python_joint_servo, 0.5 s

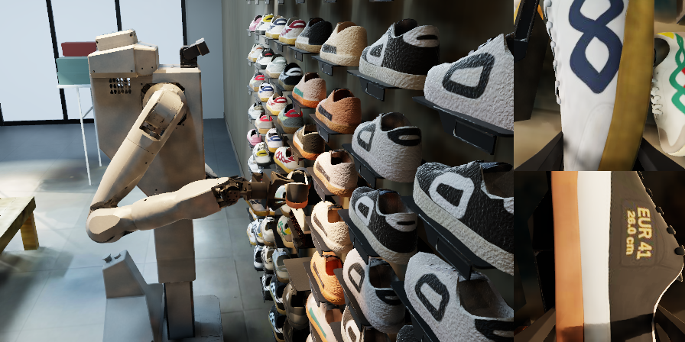R joints 35 -14 -31 137 49 17 28, 399 -380 366, 98 17 -14, 15 -8 99, 69. L joints -28 47 -32 -120 -60 7 -24, 337 83 186, 79 -61 4, -6 -14 -99, 47. Camera 70 -1746 949, 15 93 -34, 99 -16 0
right.servo_j([0.616, -0.239, -0.539, 2.389, 0.850, 0.303, 0.492])
right.gripper.move(0.069)
left.servo_j([-0.486, 0.820, -0.567, -2.092, -1.050, 0.118, -0.417])
left.gripper.move(0.047)

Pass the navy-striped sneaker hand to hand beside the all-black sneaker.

right.servo_j([0.617, -0.248, -0.540, 2.393, 0.835, 0.298, 0.521])
right.gripper.move(0.029)
left.servo_j([-0.485, 0.819, -0.568, -2.095, -1.046, 0.119, -0.412])
left.gripper.move(0.006)
